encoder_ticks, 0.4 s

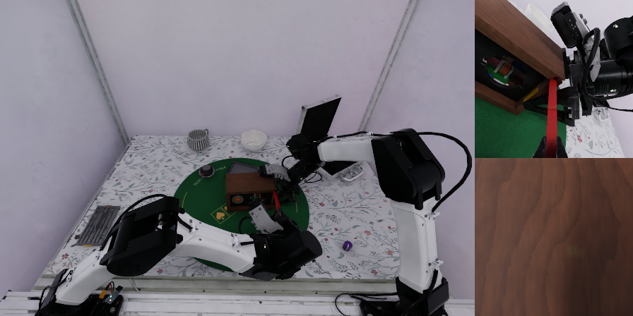R joints 26 122 86 -38 -35 -63, 362 -115 43, -5 61 -79, 100 8 0, 86. L joints -82 139 97 4 -71 -82, 238 -115 99, 98 -12 -19, 5 -70 71, 7. Camera -167 -1 655, 76 2 -65, 2 -100 0
2346,3436,3022,1617,1648,1326,86,1115,3628,3157,2093,1239,1117,7

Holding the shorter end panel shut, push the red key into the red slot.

2350,3428,3016,1617,1675,1336,75,1103,3634,3164,2069,1231,1092,0
